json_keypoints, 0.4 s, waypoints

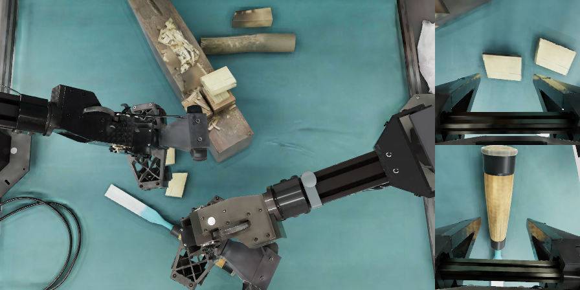R -196 21 64, -20 4 -98, -85 49 19, 54. L -13 99 47, 2 -18 -98, -100 -10 -1, 62. Camera -148 1 797, 19 -1 -98, -2 -100 1
{"right": {"points": [-172.3, 16.0, 181.1, -164.8, 2.7, 56.5, -227.6, 39.3, 70.8]}, "left": {"points": [-15.8, 120.4, 164.5, -53.6, 94.8, 46.3, 27.7, 102.7, 46.8]}}

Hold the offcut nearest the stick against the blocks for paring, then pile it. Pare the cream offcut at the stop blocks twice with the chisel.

{"right": {"points": [-172.6, 18.5, 151.0, -164.8, 2.3, 26.8, -227.1, 39.4, 39.9]}, "left": {"points": [-11.1, 117.8, 144.3, -48.5, 91.0, 26.1, 33.3, 101.3, 26.6]}}
